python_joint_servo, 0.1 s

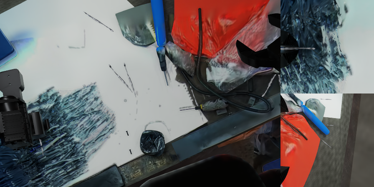R joints 24 -15 -30 -153 -7 70 38, 374 -335 183, 79 21 -57, 27 -96 1, 94. L joints -68 57 -88 -101 140 51 64, 365 235 38, 0 0 -100, -16 -99 0, 4. Camera 141 44 1071, 21 -9 -97, -39 -92 0
right.servo_j([0.425, -0.268, -0.515, -2.662, -0.125, 1.220, 0.663])
right.gripper.move(0.094)
left.servo_j([-1.189, 0.997, -1.528, -1.760, 2.451, 0.882, 1.125])
left.gripper.move(0.004)

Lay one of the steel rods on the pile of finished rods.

left.servo_j([-1.182, 1.006, -1.528, -1.768, 2.445, 0.876, 1.122])
left.gripper.move(0.000)
